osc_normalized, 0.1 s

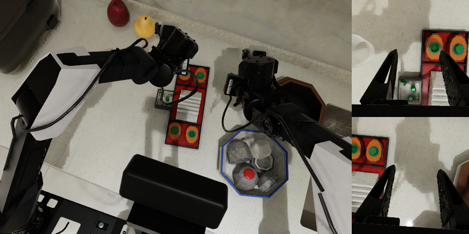R 485 -80 164, 67 16 -72, 18 -98 -5, 48. L 490 125 139, 61 11 -78, 18 -98 0, 48. Camera 156 0 781, 27 8 -96, 32 -95 1

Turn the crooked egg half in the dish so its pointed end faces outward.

[0.000, 0.000, 0.000, 0.000, 0.000, 0.000, 0.07, -0.009, 0.027, 0.026, -0.002, 0.000, -0.004, 0.08]
